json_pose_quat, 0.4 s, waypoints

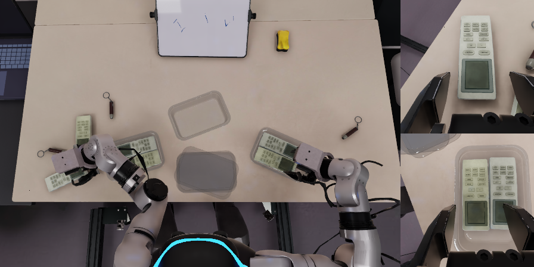R 227 -248 74, 24 55 -80, 91 -41 -1, 53. L 227 366 31, -30 67 -68, 92 39 -1, 70. Camera 153 -13 846, 21 1 -98, -2 -100 -2
{"right": {"position": [0.227, -0.248, 0.074], "rotation": [0.175, -0.799, -0.513, -0.260], "gripper": 0.053}, "left": {"position": [0.227, 0.366, 0.031], "rotation": [0.337, -0.505, -0.764, -0.218], "gripper": 0.070}}

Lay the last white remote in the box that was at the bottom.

{"right": {"gripper": 0.054}, "left": {"position": [0.221, 0.371, 0.025], "rotation": [0.341, -0.502, -0.765, -0.215]}}
